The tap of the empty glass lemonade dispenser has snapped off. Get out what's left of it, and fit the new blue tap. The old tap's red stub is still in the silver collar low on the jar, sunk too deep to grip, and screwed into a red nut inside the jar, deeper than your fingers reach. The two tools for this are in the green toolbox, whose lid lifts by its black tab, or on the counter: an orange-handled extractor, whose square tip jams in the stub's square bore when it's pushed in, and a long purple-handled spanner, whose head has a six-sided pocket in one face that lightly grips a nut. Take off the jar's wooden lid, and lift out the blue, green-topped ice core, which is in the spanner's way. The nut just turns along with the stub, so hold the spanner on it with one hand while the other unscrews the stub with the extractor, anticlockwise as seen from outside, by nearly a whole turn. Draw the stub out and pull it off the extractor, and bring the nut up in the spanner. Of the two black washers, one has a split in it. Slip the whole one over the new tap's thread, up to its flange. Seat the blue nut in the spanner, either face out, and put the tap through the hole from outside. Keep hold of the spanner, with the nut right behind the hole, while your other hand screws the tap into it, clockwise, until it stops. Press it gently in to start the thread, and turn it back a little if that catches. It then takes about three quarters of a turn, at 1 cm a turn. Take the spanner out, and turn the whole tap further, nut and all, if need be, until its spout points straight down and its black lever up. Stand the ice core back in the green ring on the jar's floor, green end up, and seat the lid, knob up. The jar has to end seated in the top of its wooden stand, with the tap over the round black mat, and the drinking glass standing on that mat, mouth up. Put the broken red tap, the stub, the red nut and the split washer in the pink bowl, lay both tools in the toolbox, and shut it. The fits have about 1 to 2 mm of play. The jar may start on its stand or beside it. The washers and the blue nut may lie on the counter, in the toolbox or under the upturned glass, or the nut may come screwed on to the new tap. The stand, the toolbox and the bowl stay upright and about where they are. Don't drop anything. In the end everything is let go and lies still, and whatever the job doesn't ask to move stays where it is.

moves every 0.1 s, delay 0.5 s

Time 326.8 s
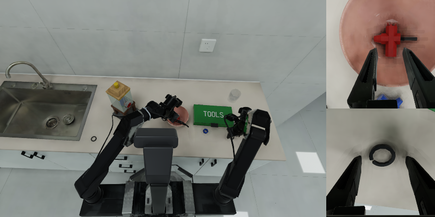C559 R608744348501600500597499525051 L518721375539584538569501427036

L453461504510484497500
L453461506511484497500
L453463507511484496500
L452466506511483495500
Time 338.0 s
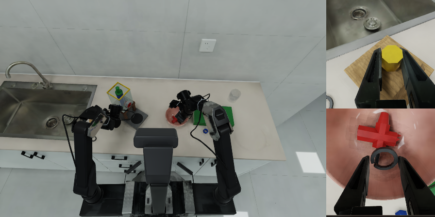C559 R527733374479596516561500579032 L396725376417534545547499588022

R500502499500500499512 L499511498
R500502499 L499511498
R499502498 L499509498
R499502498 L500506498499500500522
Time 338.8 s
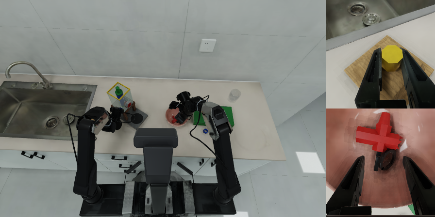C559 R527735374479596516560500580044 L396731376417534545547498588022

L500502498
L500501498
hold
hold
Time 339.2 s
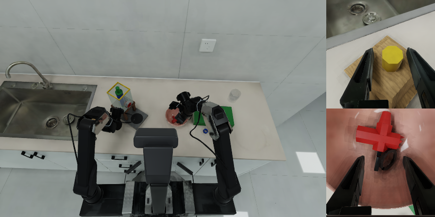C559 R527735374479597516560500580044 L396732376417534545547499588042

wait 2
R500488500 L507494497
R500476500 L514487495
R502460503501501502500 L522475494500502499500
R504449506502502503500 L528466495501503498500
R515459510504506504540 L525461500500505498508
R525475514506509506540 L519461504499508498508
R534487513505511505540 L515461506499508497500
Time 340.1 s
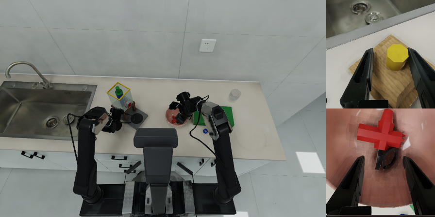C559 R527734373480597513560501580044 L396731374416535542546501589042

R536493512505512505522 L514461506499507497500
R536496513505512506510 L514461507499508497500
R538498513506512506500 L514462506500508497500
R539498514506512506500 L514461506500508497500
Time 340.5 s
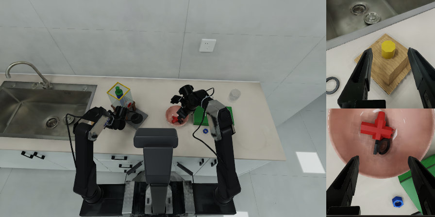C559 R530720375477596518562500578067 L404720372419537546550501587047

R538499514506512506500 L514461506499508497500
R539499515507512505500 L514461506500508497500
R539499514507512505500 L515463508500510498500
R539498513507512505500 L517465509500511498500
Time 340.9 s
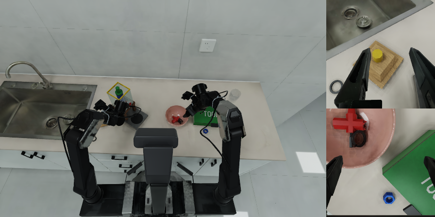C559 R543718380474592528573500568098 L409706374426541553558501581049

R540498514507512505500 L517465509500510497500
R526499509505507503500 L511477506500506498500
R526500509505507502500 L511482505500507499500
R530499511506508504500 L515485506499511499500
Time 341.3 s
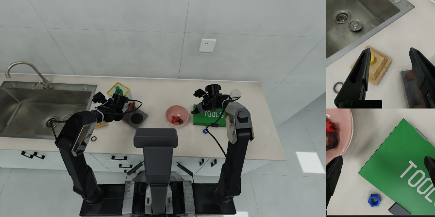C559 R556719386472587540582501557098 L414692376433544560567501574049

R540500514507511504500 L518483507500513499500
R529500509505508502500 L512485504502508499500
R527500509505507502500 L512489504502508499500
R531500511507508503500 L515492505501511500500
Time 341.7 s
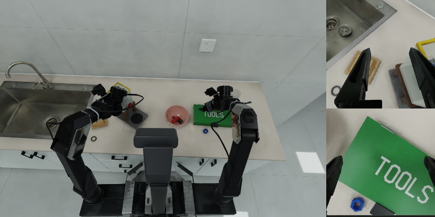C559 R568719390473582550589501546098 L420682379442546567575499566049

R540501514508510503500 L517491506501512499500
R528503508504507502500 L511494503501508499500
R528502509505507502500 L511495503502508500500
R532501512507508503500 L514495504502510501500
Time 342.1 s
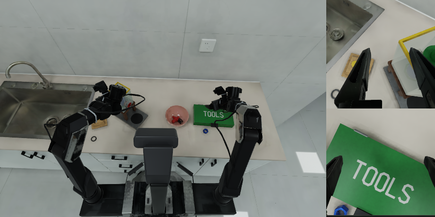C559 R579718395475576560593501537098 L425678381452548573584501555049

R540502514508509502500 L517495505502512501500
R529503508505506501500 L512496503502508501500
R528502509505506501500 L511497503503507501500
R532500512507507502500 L513498504503510502500
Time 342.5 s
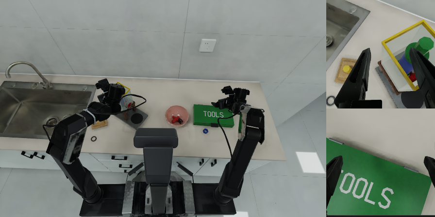C559 R590718399479569569596501528098 L430675383462547580590499543049

R538500513508508501500 L515499505503511502500
R529501509506506501500 L511499503503508501500
R523499509505504500500 L505499501502503500500
R521498509505504500500
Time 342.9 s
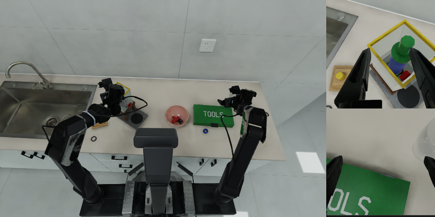C559 R602718404485561577598501519098 L436674385473544586595500530049

R522498508505504500500 L501498500
R519499506504503500500 L501498500
R515499505503503500500 L501498500
R513498504503502500500 L501498500
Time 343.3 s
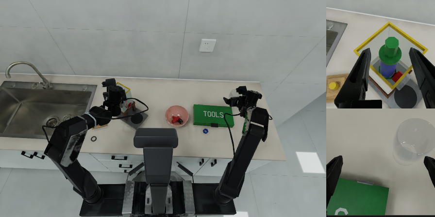C559 R612719407490555583599501511098 L440674386481541589598501520049

R511498504502502500500
R511498503502502500500
R511498503502502500500
R511498503503502500500
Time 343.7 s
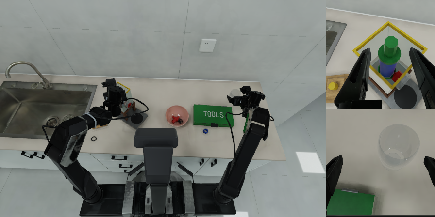C559 R618719409493551586600501507098 L440674386482541589598501520049

R509498503
R506498501
R504498500
R503497500
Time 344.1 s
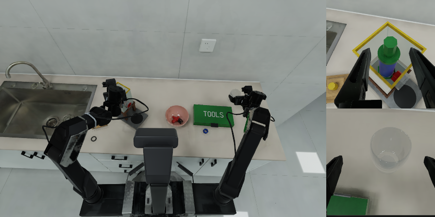C559 R621719411495549587600500506098 L440674386482541589598501519049

R503497500
R503497500
R502498500
R501498501
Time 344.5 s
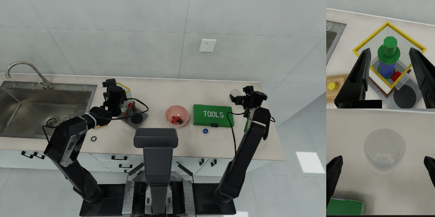C559 R623719411496547588600500504098 L440674386482541589598501519049

hold
hold
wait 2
R499507505500500500495 L499506508
R498513511500500500495 L499511516500498500500
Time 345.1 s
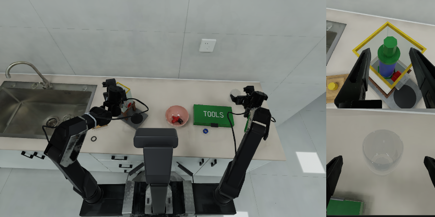C559 R624719411496547588600500504098 L440674386482541589598501519049

R497522516 L498517519
R495526520 L497520520
R495525518 L495516517
R496522516 L495513515
R497519514 L497508508500499500460
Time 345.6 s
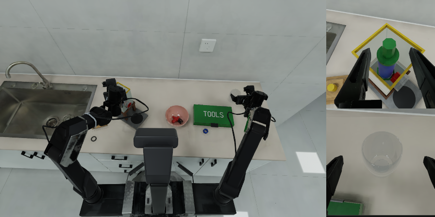C559 R625720413497546589600500504094 L441674388482540590598500519049

R496518513 L498504504500499500460
R496512508 L499494501500499500464
R496506504 L500486500500500500481
R497501502 L499473501500500499481
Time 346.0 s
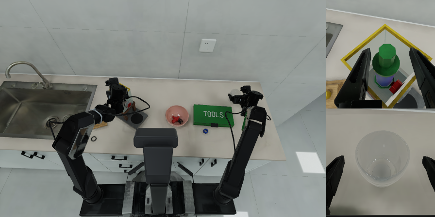C559 R624728419496547588600500504094 L440680394481541589598501520049

R498500501 L498461501501499499481
R498500501 L498452502503499499490
R497500501 L498451502503499498490
R497500501 L499460502503500498490
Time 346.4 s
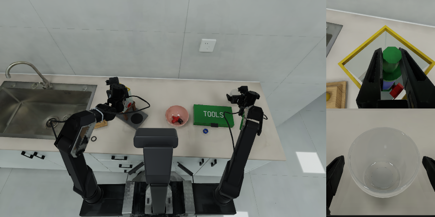C559 R624733422496547588600501504094 L440681395481542589598502521020

L499463502503500498490
L500468501
L500470501
L500474502
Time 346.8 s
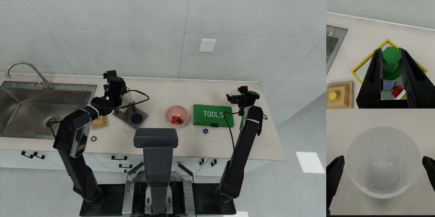C559 R624733423496547588600501504094 L439669395480543588598504521020

L500479502
L500483501
L500486501
L500488501
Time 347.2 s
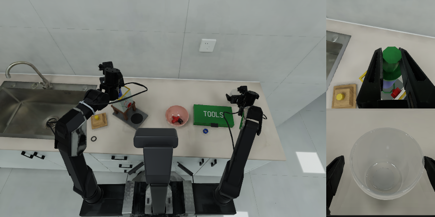C559 R623733423496547588600501504094 L439657395480542588598503521020

L500488501
L500489501
L500488501
L499490501
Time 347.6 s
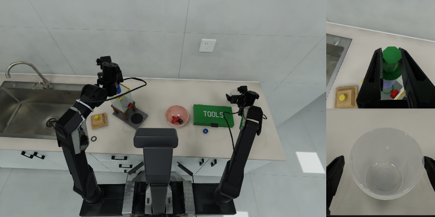C559 R623733423496547588600501504094 L439650395480542589598502521020

L499493500
L499496500
L500498500
L499497500
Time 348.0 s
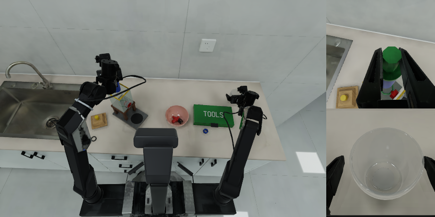C559 R623733423496547588600501504094 L439647396480542589598503521020

L500497500
L500497500
hold
hold
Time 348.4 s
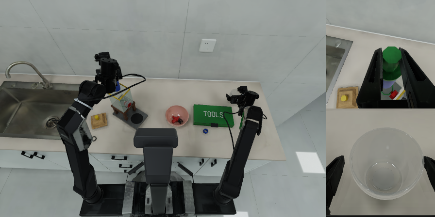C559 R623733423496547588600501504094 L439646396480542589598502521020

hold
R501500500499500500460 L492497504501503500490
R500500500499500500460 L485495507501506499490
R501491500500500499460 L473492513504510499490
R502483500500500499460 L466490518507513500490
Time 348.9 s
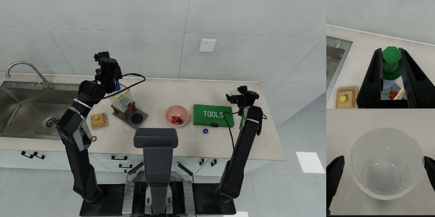C559 R623733423496547588600501504094 L438645396480541589598501521020

R502483500501500500460 L471492513506508501490
R502470501502500499460 L470498512505507503490
R502457502503500498490 L471501514505513504490
R502457504504500498490 L474501510505509503490
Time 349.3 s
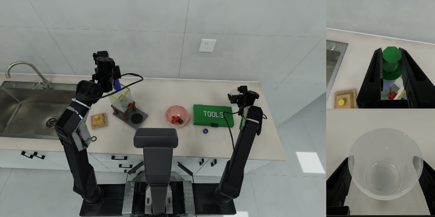C559 R623733423496547588600501504070 L437645398489541590599499512020

R503468505505500498490 L471511507503506503490
R503485502 L475519505502510504490
R503494501 L474522505501510504490
R503493501 L474528504499506504490
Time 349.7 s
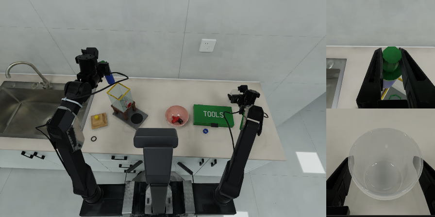C559 R623730421495551586600503504070 L429643404505535594600500495020

R503493501 L481532504497505503490
R503493501 L484538505496505502490
R503493501 L488526504497503501490
R503494501 L489526504497504501490
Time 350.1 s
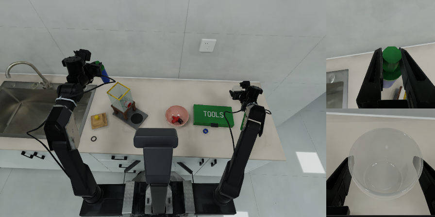C559 R622722422496549587600502504070 L418649407518532593598504479020

R502495501 L489528504498506501490
R501497501 L485536505497505500490
L488527503497502500490
L489527503497503500490
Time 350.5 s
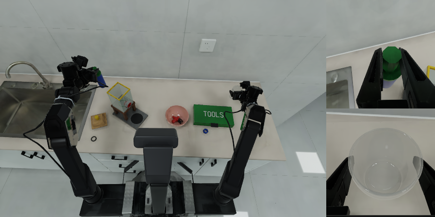C559 R623722422496549587600502504070 L413660409523535591596506473020

L489526504499506500490
L484535506498505500490
L488528504497503500490
L490527503497503500490
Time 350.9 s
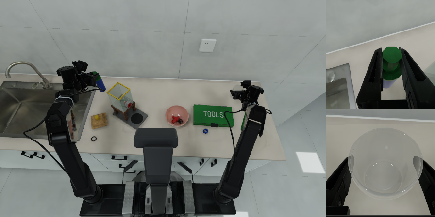C559 R623721423497548588600501503070 L409673411529540587594504467020

L490527503499505499490
L486533505499505499490
L486538504497504499490
L490535502498503499490
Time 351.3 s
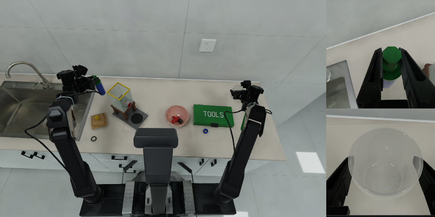C559 R623721423497548588600501503070 L406684412535542584592502461020

L493525501
L496518500
L498516499
L500515499
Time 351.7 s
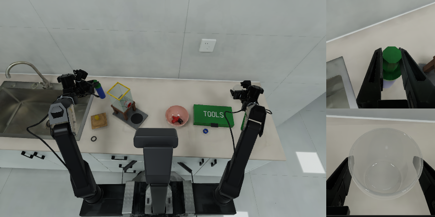C559 R623721423497548588600501503070 L402695414541543580589500455020

L500513499
L500509500
L500508500
L499507499
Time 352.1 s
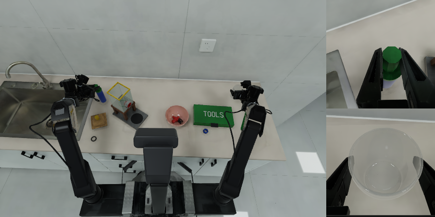C559 R623721423497548588600501503070 L401703415542543580589499454020

L499508499
L499509499
L499506499
L499505499499500500522
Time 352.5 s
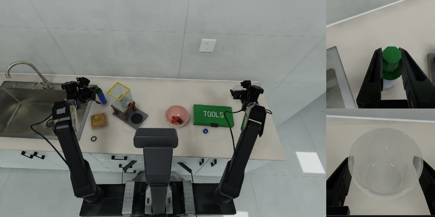C559 R623721423497548588600501503070 L401706415542543580589499454020

L500503499499500499522
L500504498499500499518
L499504498
L499504498
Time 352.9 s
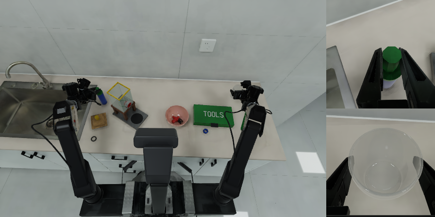C559 R623721423497548588600501503070 L400708415542542580589500454020

L500503499
L500502499
hold
hold
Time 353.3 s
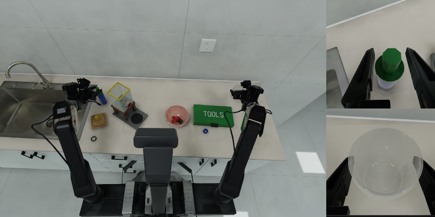C559 R623721423497548588600501503070 L400708415542542581589501454040

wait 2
R489502502499498500490
R478503505499496500490
R466504507499494500490
R459504509500492501490
R460504507499492501490
R461505505499492500490
R460505505499492500490
R458504505499492500490
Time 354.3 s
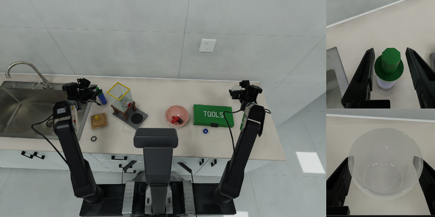C559 R618721424494549587600501506070 L401708415542542581589500453040

R472504503499494500490
R473503502499494500490
R468503501500494500490
R460504501500492500490
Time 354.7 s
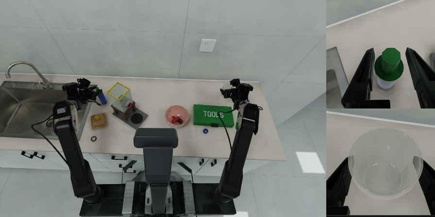C559 R605722427486549586599501515070 L401708415542542581589500453040

R469504500499493501490
R471504499499494501490
R469504499499494500490
R459503498499492500490
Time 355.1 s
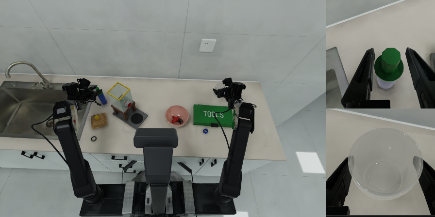C559 R594723428480550584597501523070 L401708415542542581589500453040

R468503498499494500490
R472502498500494500490
R469502497500493500490
R461502496500492500490
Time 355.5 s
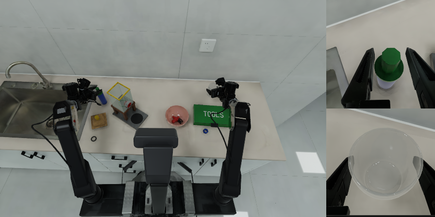C559 R583724429472550582595502531070 L401708415542542581589500453040

R469502496499494500490
R471502495499494500490
R468502494500494500490
R461502493500492500490
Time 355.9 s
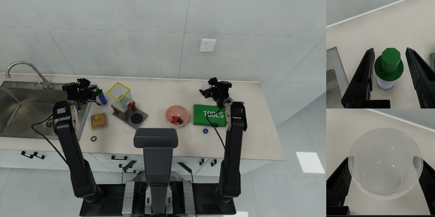C559 R571724428466550580592502538070 L401708415542542581589500453040

R469502493499493500490
R472503492499494500490
R469501492500494500490
R461501490500492500490
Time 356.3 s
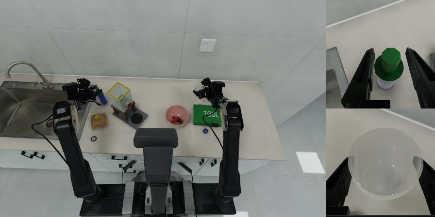C559 R559724427460550577589502545070 L401708415542542581589500453040

R469502491499493500490
R472502490499494500490
R469501489500493500490
R462501486500492500490
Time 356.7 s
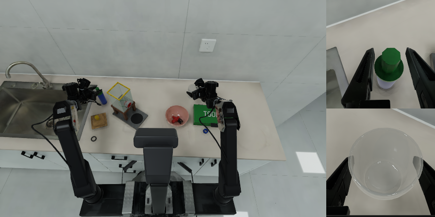C559 R548725425454550573585502552070 L401708415542542581589500453040

R471501489500494501490
R473502488500494500490
R470503486499493500490
R463502483499492500490
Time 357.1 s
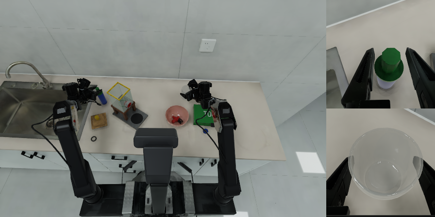C559 R537724422448550569581502559070 L401708415542542581589500453040

R471502486499493500490
R474501487500494500490
R471500485500493500490
R464500481500492500490
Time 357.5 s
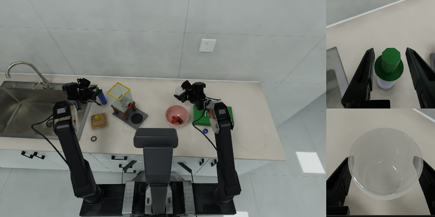C559 R526724419443550565576502565070 L401708415542542581589500453040

R472500485500493500490
R475500485500494500490
R473500483500493500490
R466500478500492500490
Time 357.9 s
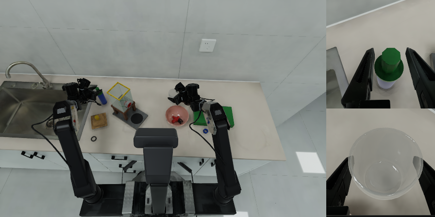C559 R515724414437550560570503571070 L401708415542542581589500453040

R473500482500493500490
R475500482500494500490
R474500480500493500490
R468500475500492500490
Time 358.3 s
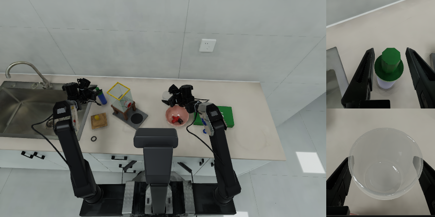C559 R505724409433550555564502577070 L401708415542542581589500453040

R475501480499493500490
R477501480499494500490
R475501478500493500490
R469499473500492500490
